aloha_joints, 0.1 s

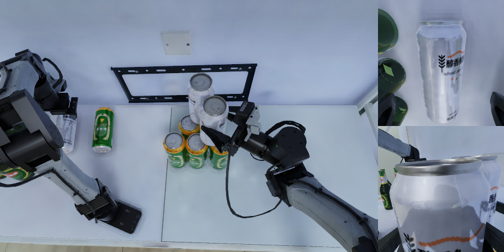R joints 41 98 51 54 -40 5, 285 78 266, 16 98 8, 99 -16 -1, 67. L joints 50 103 82 -65 -9 22, 203 592 107, -8 16 -98, 47 -87 -18, 98. Camera -1 3 787, 42 21 -88, 37 -93 -5
[0.868, 1.800, 1.433, -1.132, -0.162, 0.383, 1.00, 0.708, 1.707, 0.884, 0.937, -0.692, 0.085, 0.68]

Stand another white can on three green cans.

[0.868, 1.800, 1.433, -1.132, -0.162, 0.383, 1.00, 0.720, 1.753, 0.864, 1.103, -0.674, 0.099, 0.26]
